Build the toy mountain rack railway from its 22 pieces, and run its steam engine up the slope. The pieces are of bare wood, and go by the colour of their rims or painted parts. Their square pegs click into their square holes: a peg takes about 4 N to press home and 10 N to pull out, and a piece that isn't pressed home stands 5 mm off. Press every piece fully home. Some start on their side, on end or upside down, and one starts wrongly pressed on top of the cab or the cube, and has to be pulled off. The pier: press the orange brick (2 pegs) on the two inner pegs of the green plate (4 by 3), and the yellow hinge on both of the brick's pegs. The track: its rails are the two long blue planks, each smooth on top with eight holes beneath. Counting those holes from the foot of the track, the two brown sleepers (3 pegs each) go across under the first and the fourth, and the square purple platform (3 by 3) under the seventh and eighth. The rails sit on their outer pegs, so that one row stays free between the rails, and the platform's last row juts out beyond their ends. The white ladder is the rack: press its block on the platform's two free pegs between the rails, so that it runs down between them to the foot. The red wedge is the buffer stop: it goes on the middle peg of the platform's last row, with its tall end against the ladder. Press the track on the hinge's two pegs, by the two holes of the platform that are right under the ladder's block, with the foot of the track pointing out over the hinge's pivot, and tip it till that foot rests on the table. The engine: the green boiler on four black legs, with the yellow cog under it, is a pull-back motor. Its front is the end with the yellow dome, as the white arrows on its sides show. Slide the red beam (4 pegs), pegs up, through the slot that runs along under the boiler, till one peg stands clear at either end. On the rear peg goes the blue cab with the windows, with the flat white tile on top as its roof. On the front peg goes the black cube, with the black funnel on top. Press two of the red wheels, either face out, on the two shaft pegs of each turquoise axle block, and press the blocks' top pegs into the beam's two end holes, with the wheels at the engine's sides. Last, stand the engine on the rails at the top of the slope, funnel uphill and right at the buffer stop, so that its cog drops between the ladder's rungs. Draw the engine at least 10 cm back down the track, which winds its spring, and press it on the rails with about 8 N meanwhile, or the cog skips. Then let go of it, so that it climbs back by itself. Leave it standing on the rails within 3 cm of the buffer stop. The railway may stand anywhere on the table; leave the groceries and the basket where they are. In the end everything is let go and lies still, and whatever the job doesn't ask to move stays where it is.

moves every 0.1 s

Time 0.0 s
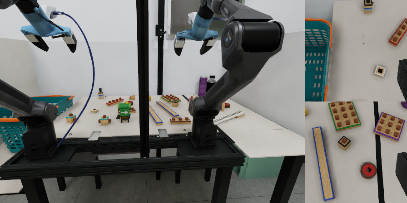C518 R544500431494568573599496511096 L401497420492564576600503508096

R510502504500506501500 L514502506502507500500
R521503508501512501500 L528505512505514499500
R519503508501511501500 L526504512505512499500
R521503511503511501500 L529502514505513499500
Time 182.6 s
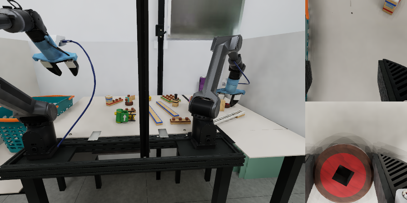C518 R615578472502595530599502488051 L404523421501575566600499500059

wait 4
R493486505501500499490
R485472510502500498490
R474467511503499498490
R467468512503498498490
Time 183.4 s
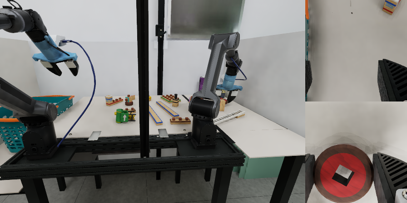C518 R611571475504595532599500488051 L404523421501575566600499500059

R466475509
R462483501499498500490
R460486494498498501490
R462488491498497501490
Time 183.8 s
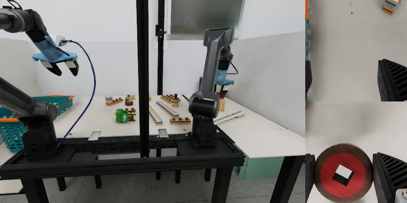C518 R599564478503594534600500491051 L404523421501575566600499500059

R462488487499497501490
R461489484499497501490
R463490482
R464491479498498500490
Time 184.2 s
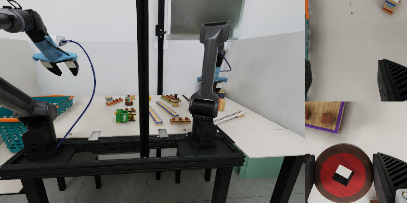C518 R587560474501594534600501494051 L404523421501575566600499500059

R465493475498498500490
R467494474498498500490
R469495470498498501490
R469496467
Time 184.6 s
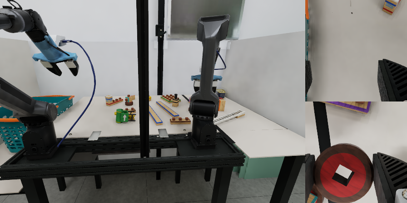C518 R575556466500594533600501496051 L404523421501575566600499500059

R472497467
R474500467497499500490
R478501468
R481502470
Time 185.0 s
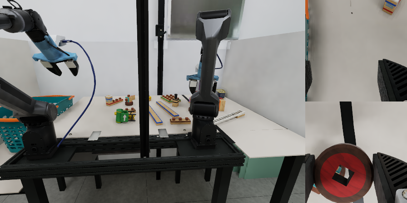C518 R567555456500595532600501497051 L404523421501575566600499500059

R485502474
R490502481
R492506485498501500490
R493508487
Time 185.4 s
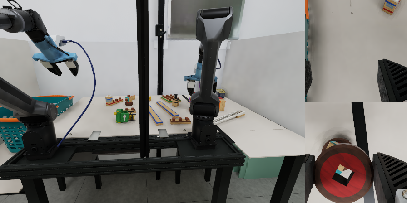C518 R563555452500595532600501497051 L404523421501575566600499500059

R494509489498500501490
R495508491
R495507493499500500490
R495506494
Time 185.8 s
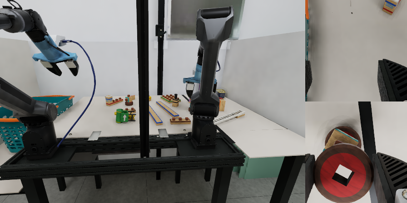C518 R561558448498596529600503497051 L404523421501575566600499500059

R495506495
R497505495
R499503497
R501502498
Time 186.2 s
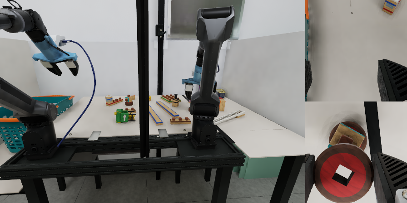C518 R559559447498596529600503496051 L404523421501575566600499500059

hold
hold
hold
hold
hold
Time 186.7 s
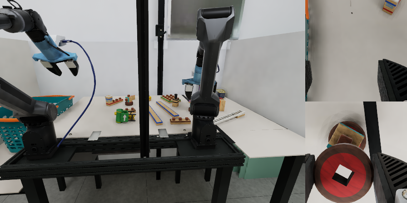C518 R560559447499596529600502496051 L404523421501575566600499500059

hold
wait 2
R501500506
R503500511
R503500512499500500490
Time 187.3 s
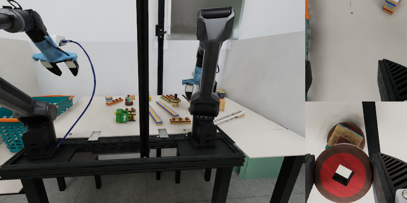C518 R560560447499596529600502496051 L404523421501575566600499500059

R503498514
R503498513
R502498512
R502499511
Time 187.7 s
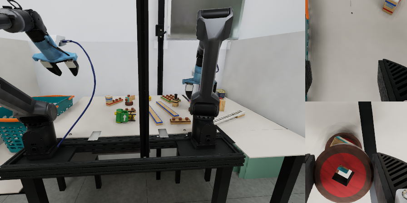C518 R561559451499596529600502496051 L404523421501575566600499500059

R501500509
R500502506
R498503504
R497503505
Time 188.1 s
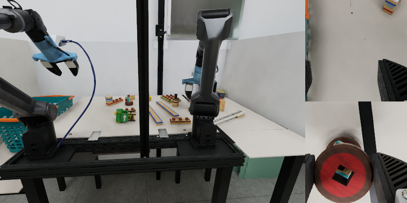C518 R561560452499596529600502497051 L404523421501575566600499500059

R498502504
R499502503
R500502502
R500502502
R500502502
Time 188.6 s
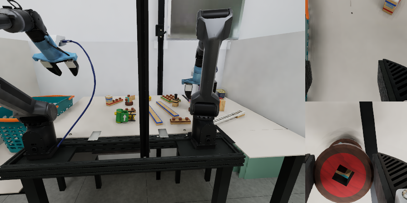C518 R560560452499596529600502496051 L404523421501575566600499500059

R500502502
hold
hold
R500499501
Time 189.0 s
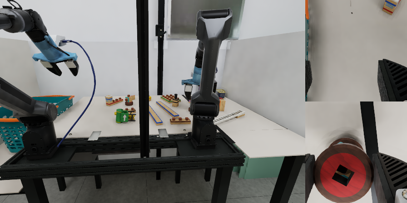C518 R560561452499596528600502496051 L404523421501575566600499500059

R500498502
R500498501
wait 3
R498500499
R496500499
R496501499
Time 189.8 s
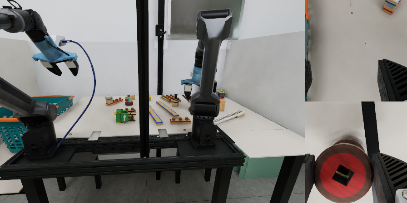C518 R560561453499596528600502497051 L404523421501575566600499500059

R498502499
R499503499
R500504498
R500505497
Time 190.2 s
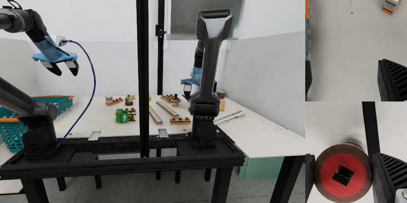C518 R559560454499596529600502497051 L404523421501575566600499500059

R500506497
R500508496
R499509496
R499509496
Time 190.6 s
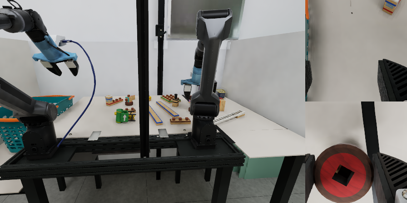C518 R560561454500595530600502496051 L404523421501575566600499500059

R499507495
R499506495
R499506495
R499506495
R499506495
R499505496
R499505496
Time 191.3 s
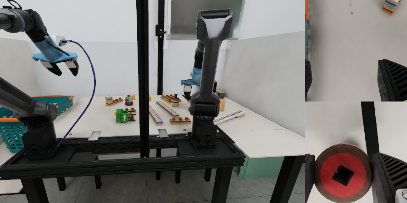C518 R560561454500595530600501496051 L404523421501575566600499500059

R499505496
R499505496
R499505496
R499505496
R499505496
R499505496
R499505496
R499505496
R500500499
R500495502
R502494497498501500490
R504493493
R504493493
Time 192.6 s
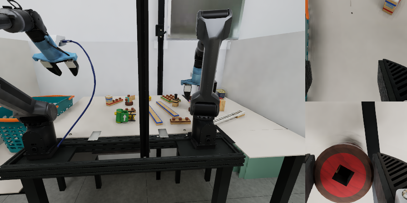C518 R560561454499596529600502496051 L404523421501575566600499500059

R502494494
R503495497
R501497498
R499498499
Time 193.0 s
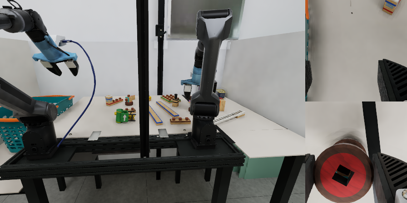C518 R559561453499596528600502496051 L404523421501575566600499500059

R498497499
R499497500
R499498500
R499499500
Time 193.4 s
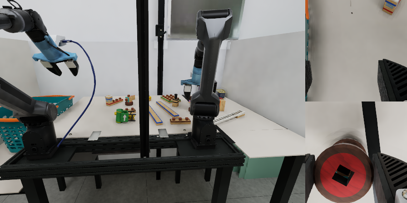C518 R559561453500596528600502496051 L404523421501575566600499500059

R500500500
R500500499
R500501499
R500501500
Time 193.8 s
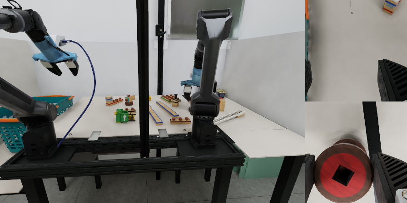C518 R559562452500596528600501496051 L404523421501575566600499500059

R500501502
R500501503
R500500503
hold
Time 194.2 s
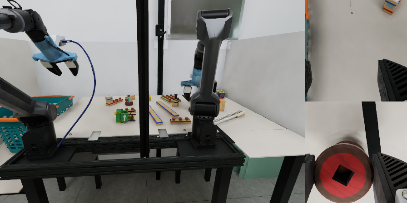C518 R559563453500596529600501496051 L404523421501575566600499500059

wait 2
R500506498499500500490
R500512495498500501490
R499515491497500501490
R498517488497500501490
R498514489495499502490
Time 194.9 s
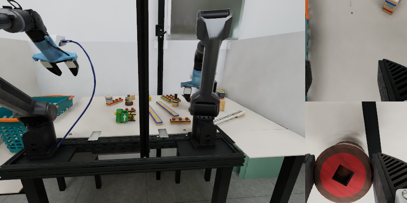C518 R559564452500596529600501496051 L404523421501575566600499500059

R498514489493499504490
R497514490492499503490
R497513490491499501490
R496511490493500499490
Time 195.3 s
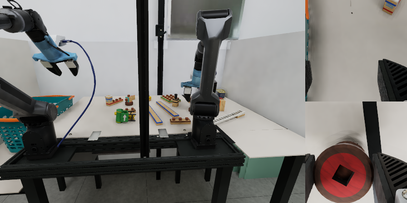C518 R560564453499596529600502497051 L404523421501575566600499500059

R497511490495501498490
R498512489495501500490
R499514489495501503490
R499514489495500503490
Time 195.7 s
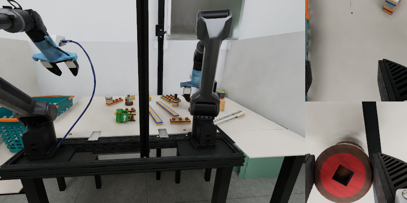C518 R559564453501596528600500496051 L404523421501575566600499500059

R498514489495499502490
R500505495498500501490
R501497502501500500490
R501498501
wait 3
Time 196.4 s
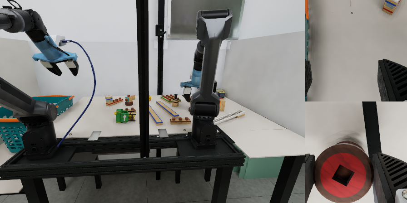C518 R559564453501596528600500496051 L404523421501575566600499500059

R501499500500500501530
R500499500500500501530
R500499500500500500525
R500499500500501500506
